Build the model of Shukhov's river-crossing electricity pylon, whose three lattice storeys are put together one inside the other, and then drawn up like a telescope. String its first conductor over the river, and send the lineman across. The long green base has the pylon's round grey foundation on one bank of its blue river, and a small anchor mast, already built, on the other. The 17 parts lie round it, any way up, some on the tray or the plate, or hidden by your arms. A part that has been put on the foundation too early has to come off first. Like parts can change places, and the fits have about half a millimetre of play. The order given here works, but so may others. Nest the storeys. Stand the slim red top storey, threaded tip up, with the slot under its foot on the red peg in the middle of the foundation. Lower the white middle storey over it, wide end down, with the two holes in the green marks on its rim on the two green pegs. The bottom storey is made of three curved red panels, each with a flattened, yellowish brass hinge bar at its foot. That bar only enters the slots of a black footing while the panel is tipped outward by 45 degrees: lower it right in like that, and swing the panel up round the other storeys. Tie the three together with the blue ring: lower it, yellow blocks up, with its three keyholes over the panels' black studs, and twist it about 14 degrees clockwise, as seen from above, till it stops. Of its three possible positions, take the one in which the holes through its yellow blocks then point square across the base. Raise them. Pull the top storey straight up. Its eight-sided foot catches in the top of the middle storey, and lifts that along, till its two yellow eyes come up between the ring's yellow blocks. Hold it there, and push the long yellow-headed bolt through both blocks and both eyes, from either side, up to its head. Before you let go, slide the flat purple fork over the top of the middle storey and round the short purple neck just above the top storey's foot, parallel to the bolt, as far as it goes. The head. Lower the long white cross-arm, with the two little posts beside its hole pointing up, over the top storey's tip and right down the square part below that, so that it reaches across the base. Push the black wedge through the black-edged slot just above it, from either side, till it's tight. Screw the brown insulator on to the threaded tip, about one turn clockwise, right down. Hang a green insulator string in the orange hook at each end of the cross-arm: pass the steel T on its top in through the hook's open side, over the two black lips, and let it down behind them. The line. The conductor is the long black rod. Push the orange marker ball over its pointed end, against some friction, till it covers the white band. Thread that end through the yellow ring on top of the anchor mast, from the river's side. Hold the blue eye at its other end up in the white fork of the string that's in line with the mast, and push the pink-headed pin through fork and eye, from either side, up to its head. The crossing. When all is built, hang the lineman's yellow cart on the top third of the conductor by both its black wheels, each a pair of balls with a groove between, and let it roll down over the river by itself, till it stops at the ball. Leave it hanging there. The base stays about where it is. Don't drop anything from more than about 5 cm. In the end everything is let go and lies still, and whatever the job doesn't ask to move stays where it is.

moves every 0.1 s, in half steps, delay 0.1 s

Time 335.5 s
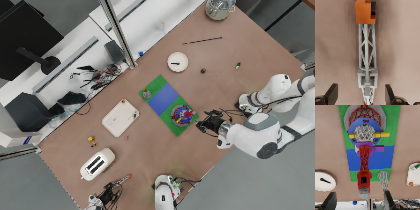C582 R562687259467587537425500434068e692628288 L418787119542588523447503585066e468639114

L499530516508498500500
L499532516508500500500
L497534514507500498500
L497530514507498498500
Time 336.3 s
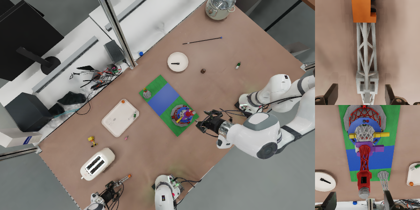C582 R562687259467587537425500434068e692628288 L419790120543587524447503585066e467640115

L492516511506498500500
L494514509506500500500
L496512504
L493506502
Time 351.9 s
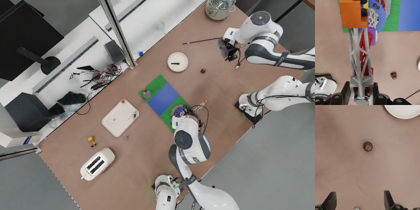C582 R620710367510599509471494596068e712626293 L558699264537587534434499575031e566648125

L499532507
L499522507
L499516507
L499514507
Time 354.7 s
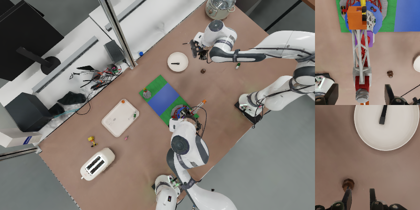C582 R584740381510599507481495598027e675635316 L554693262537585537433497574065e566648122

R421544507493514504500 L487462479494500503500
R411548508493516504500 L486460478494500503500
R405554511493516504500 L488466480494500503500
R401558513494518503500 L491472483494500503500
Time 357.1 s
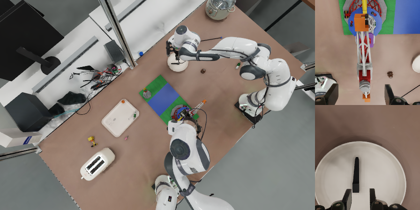C582 R545771396507600502496498600027e642674336 L552687259536587535433497574065e564646121

R485494475496508499500
R487494473496506499500
R487496479496504499500
R493498487
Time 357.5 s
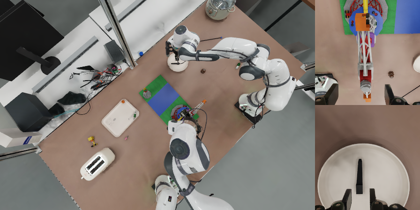C582 R544770393507600500498500600027e642675335 L552687259536587535433498575065e564646121

hold
R503502506
R504502507
R504500504
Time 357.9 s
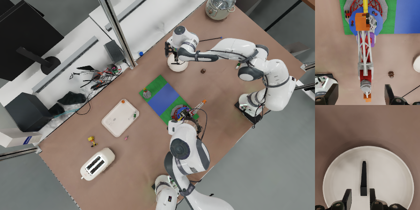C582 R543770392507600499499501600027e641676335 L552687259536587535434498575065e564646121

hold
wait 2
R493522499
R486546497
R482570499
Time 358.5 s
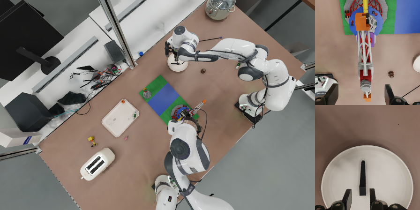C582 R543771392508600499499501600027e640677335 L552687259536587535434498575065e564646121

R479582499
R477574503
R482562507
R486548509
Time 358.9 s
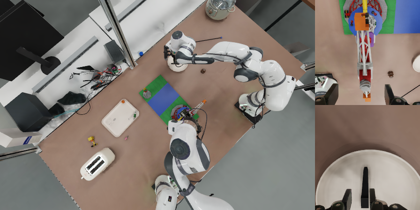C582 R542783391509600498498502600027e638683336 L552687259536587535433497575065e564646121

R490536510
R492526509
R493522507
R493520507
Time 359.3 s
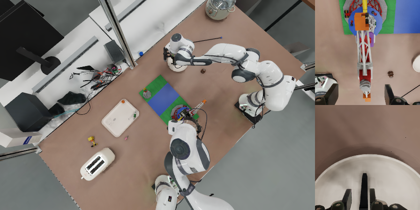C582 R542787391509600499498502600027e637686336 L552687259536587535433497575065e564646121

R493520507
R493522507
R494524506
R493520507
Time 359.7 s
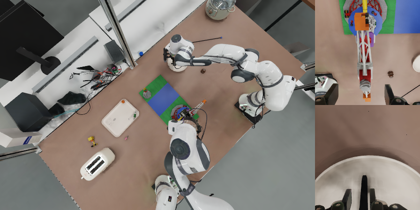C582 R542790391509600499498502600027e637688336 L552687259536587535433497575065e564646121

R493514507
R493508507
R493504507
R493502507
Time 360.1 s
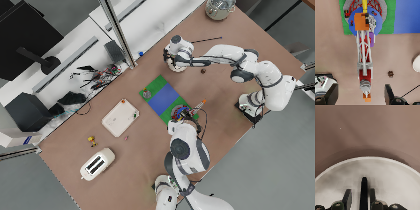C582 R541791391509600499498501600027e637688336 L552687259536587535433497575065e564646121

R496504507
R499504504
R500504503
hold
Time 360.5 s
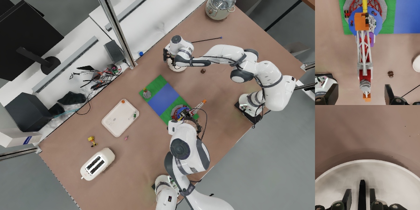C582 R541792392507600499499501600027e637689336 L552687259536587535433497575065e564646121

hold
hold
hold
hold
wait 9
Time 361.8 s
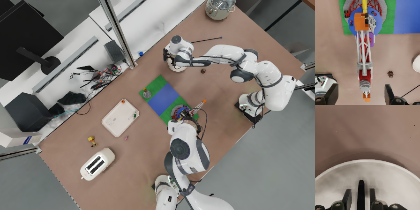C582 R541792392508600500499500600027e637689337 L552687259536587535433497575065e564646121

hold
R501500499
R500504497
R500506497
R501508499
R501510499
R500514497
R500516497
R499516499
R499514499
R499510499
R500500500
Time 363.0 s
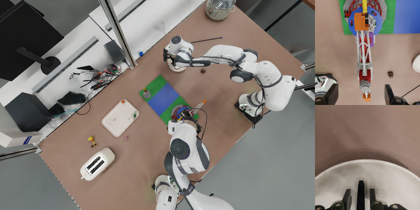C582 R541793392508600500499500600027e637689337 L552687259536587535433497575065e564646121

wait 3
R500500500500500500473
R500500500500500500473
R500500500500500500475
R501502501500500500490
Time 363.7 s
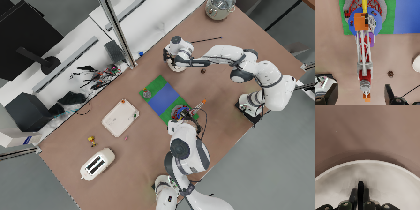C582 R541793392508600500499500600011e637689337 L552687259536587535433497575065e564646121

R501502499500500500490
R500502497500500500490
hold
hold
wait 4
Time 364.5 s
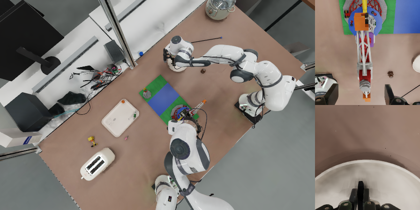C582 R541793392507600500499500600011e637689337 L552687259536587535433497575065e564646121

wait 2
R501476499 L475496498503510500472
R501450499 L450490494504522501472
R495426482496506501490 L414484489507540501473
R491406466492514503490 L388480480507552498487
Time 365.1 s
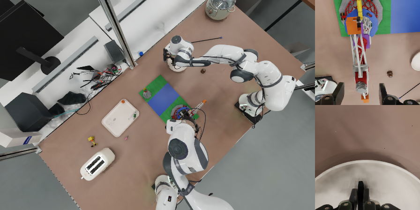C582 R540791393507600500499500600011e637688336 L548687259535587535438493578043e563645123

R486408431483526506490 L370482477507566496500
R483420403475536509490 L362484478507572493500
R477430369463548512490 L361492482508578491500
R474436349458556512490 L363500484510580490500
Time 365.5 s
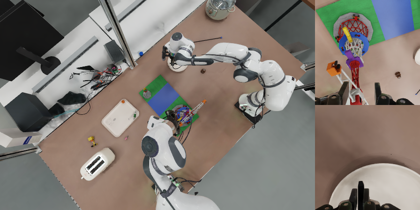C582 R535779382501600492515507599011e638681335 L523687256540588527468486594037e548637129

R466434339453562511490 L367512485510580490500
R465432338451564508490 L371524489510580490500e270454539
R464430339449564504490 L381538493511578489500e263472532
R464428342449564501490 L387546496511576489500
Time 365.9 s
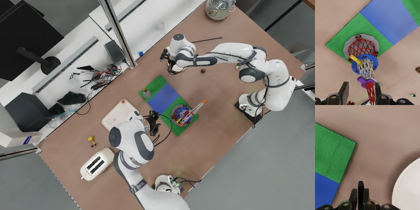C582 R528772359491595471544530585011e640674332 L499693251545588513506482598037e523630136

R462428344448564497490 L401548501513566487500
R461428345445562494490 L414548508513558487500
R461428345443562490490 L437540514511544489500
R458430345442560485490 L455532515510536490500
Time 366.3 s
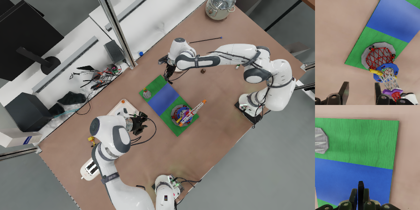C582 R520763335481586452569547556011e641669329 L482702249550587502534478591037e497630138

R457430346443558481490 L483518517507524493500
R455428348440556478490 L502506518504514496500
R454428349440556475490 L513498515503508497500
R452426351439554471490 L514494511503506500500
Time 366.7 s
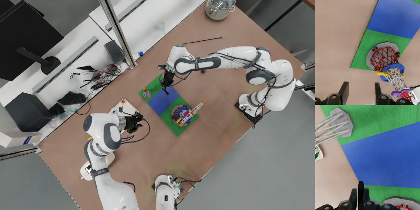C582 R513755311473572436585549519011e641668326 L478705250553585501540474588037e486633139

R453426354439552468490 L513496510
R453426354437548464490 L511496508
R448426355436546463490 L507498507
R447428357436544460490 L506500506
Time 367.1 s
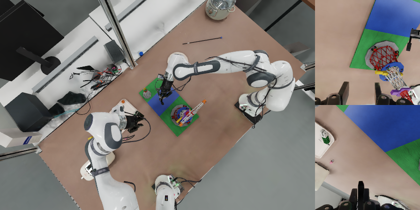C582 R506746287468556424593531483011e639668322 L480704250552585501542474587037e486633139

R443432358433542457490
R438436359433540454490
R440440372436534457490
R437442386441530460490
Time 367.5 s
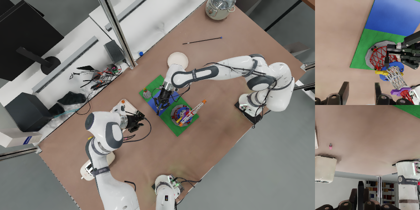C582 R501738264464540416592499460011e637669317 L480704250552585500543474586037e486633140

R441448415451526470490
R444452437459522477490
R454462470470516488490
R463470492479510496490
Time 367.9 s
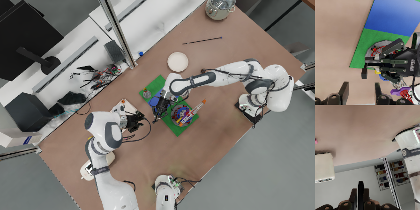C582 R497734252461532413586478453011e634671313 L480704251553585500543473586037e486634140

R468474508486506500490
R470476510489506503490
R473476510490504504490
R476478507490504504490
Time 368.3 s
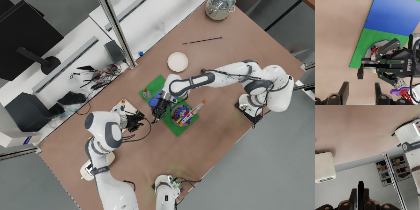C582 R495733251460529413584474452011e634673313 L480704251553585500543473586037e486634140

R480482506492502506490
R487488502494500503490
R494494497
R499498496
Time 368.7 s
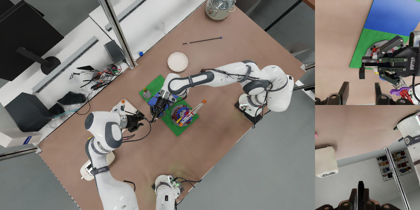C582 R492730252458525413584473452011e633675313 L480704251553585500543473586037e486634140

R501500496
R503502497
R503502500
R503502503
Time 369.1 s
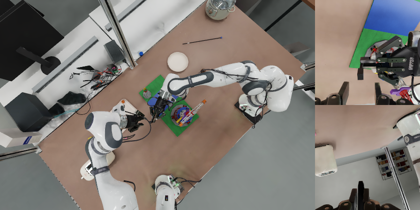C582 R492730251458525413584473453011e632675313 L480704251553585500543473586037e486634140

R503502503
R503500503
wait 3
L510520496
L521540493497500500500
L530560490
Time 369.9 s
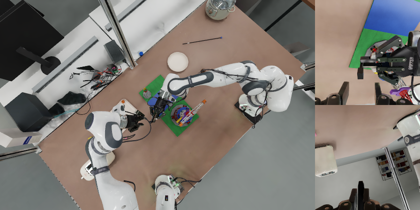C582 R492731251458525413584474452011e632675313 L481705251553585500542473587037e486634140

L535568487
L534562488
L531552488
R503502500 L527542490
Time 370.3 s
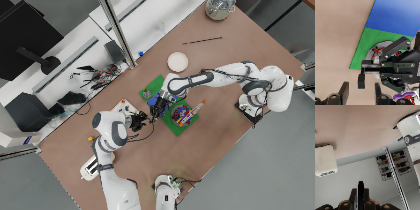C582 R492730252458525413584474452011e633675313 L485714250553585499542475587037e486634140

R503502500 L522534491
R503504500 L520528491
R503502500 L517524491
R503502500 L517522491
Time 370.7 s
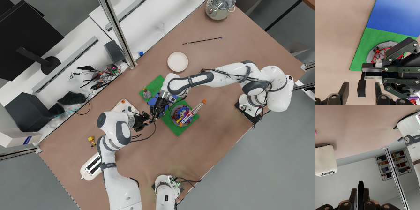C582 R492730252458525413584474452011e633675313 L487718250552585498542476587037e486633140

R503502500 L518520493
R503502500 L518520493
R503502500 L518518493
R503502500 L514514491
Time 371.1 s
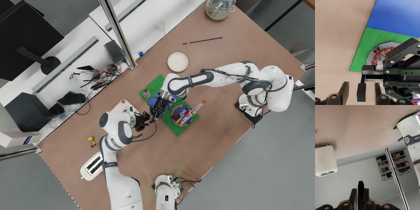C582 R492730252458525413584474452011e633675313 L488720250552585498543476587037e486633140

L511510491
L510506493
L508504494
L508504494
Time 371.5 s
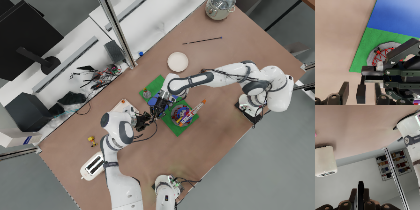C582 R492731251459525413584474452011e633675313 L489721250553585498542476587037e487633140

L506504491
L500502492
L496502493
L494500494
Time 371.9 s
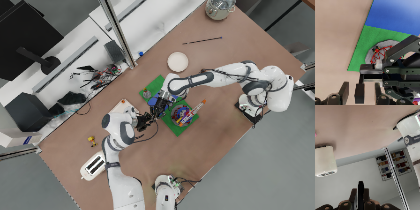C582 R493730251459526413584474452011e633675313 L490722250553585499543474587037e489633140

L497498497
hold
hold
hold
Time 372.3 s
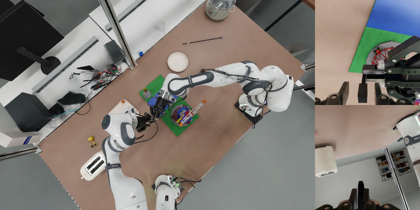C582 R493730251459526413584474452011e633675313 L490721249552586500543475587037e491632140

hold
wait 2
L503500503499500499463
L501500501499500499463
L501500501499500499463
